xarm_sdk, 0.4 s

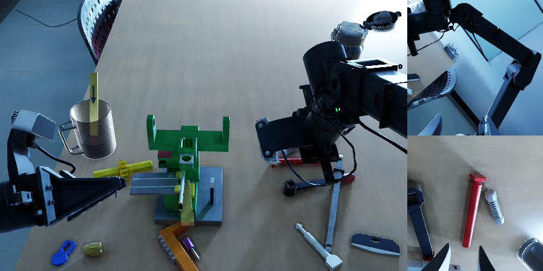R 512 -199 84, 46 7 -88, 87 18 47, 21. L 264 78 242, 23 -97 12, -65 -7 75, 34. Camera -58 -41 600, 75 3 -65, 5 -100 0
right.set_servo_cartesian([511.5, -198.8, 83.9, 152.2, 1.0, 101.0])
right.set_gripper_position(213)
left.set_servo_cartesian([263.8, 77.6, 242.1, 81.1, -40.4, 19.4])
left.set_gripper_position(343)

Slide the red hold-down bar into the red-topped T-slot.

right.set_servo_cartesian([521.7, -189.4, 68.4, 150.7, -0.6, 97.8])
right.set_gripper_position(207)
left.set_servo_cartesian([263.8, 77.7, 241.9, 81.0, -40.4, 19.4])
left.set_gripper_position(345)
